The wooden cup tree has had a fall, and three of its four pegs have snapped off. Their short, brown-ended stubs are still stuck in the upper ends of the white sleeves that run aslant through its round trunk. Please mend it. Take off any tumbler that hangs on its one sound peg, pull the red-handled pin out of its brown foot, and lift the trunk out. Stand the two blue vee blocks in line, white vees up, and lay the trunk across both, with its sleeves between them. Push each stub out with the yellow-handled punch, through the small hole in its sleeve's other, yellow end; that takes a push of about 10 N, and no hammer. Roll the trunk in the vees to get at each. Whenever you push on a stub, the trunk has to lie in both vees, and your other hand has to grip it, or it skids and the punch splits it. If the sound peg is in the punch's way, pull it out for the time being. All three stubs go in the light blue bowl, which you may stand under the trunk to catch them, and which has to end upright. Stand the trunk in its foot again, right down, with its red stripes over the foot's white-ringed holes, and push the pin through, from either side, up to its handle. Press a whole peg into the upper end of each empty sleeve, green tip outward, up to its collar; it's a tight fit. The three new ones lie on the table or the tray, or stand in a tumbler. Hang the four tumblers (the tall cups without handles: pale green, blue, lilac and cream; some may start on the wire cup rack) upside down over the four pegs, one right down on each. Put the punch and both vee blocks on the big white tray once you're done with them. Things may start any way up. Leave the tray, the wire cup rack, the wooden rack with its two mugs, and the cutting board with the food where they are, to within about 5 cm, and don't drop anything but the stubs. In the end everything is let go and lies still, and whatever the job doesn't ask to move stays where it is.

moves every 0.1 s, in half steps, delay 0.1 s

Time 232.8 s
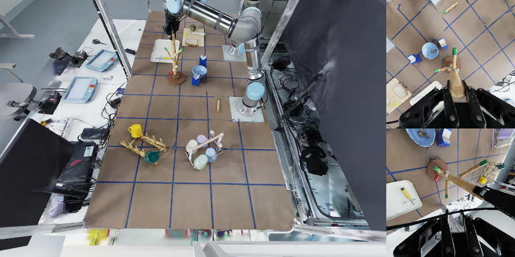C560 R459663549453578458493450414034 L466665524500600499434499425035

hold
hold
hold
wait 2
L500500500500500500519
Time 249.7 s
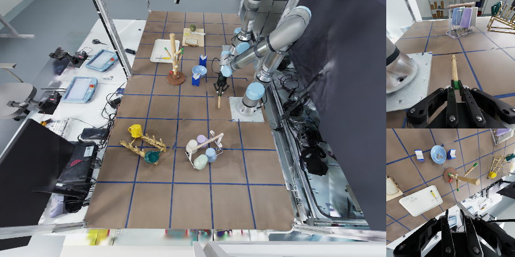C560 R471631571463590477468465412034 L558743460490569428401501514015

R476606299549414533500
R481592323543426529500
R496602290549416533500
R510600288547420533500
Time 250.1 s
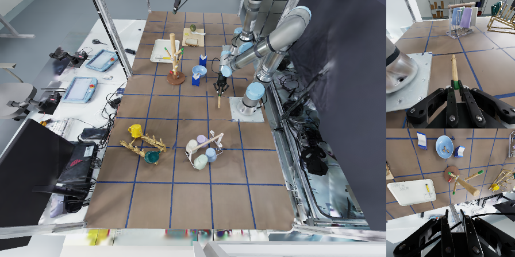C560 R468641553459589481498478402034 L558743460490569428401501514015

R518588309541430529500
R518564359529448521500
R513542412518468513500
R509524452510482508500
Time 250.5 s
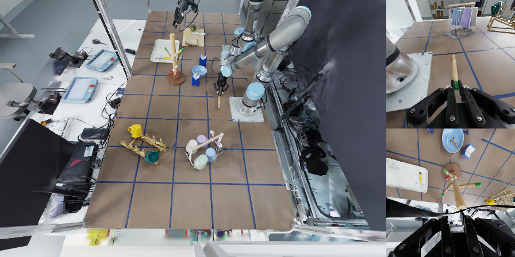C560 R469650533454587483526495404034 L558743460490569428401501514015

R503514476504492504500
R502508488
R500506494
R500504496
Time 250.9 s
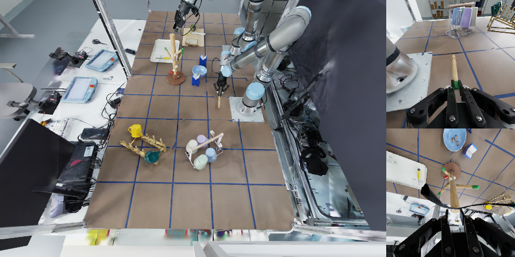C560 R470653527453586483533500406034 L558743460490569428401501514015

hold
hold
hold
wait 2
R494508498500502500530
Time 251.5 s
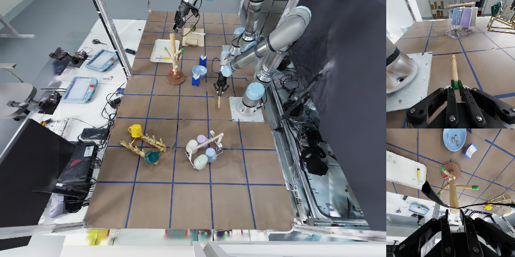C560 R470653527453586483533500406034 L558743460490569428401501514015

R490516494502502500530
R486524490502502500530
R488520490502502502530
R488522490502502502515
